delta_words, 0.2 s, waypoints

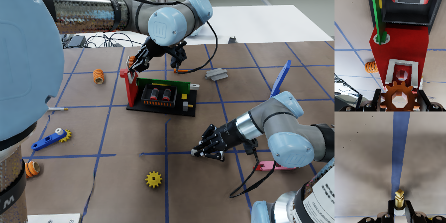R 93 590 325, -70 72 -2, 3 0 -100, 20. L -129 415 588, -69 70 21, -16 14 -98, 52. Camera 612, -2 76 65, 100 2 0

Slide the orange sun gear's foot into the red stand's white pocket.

R right 0 tipaway 0 close 19 L left 2 down 3 tipaway 0 close 40
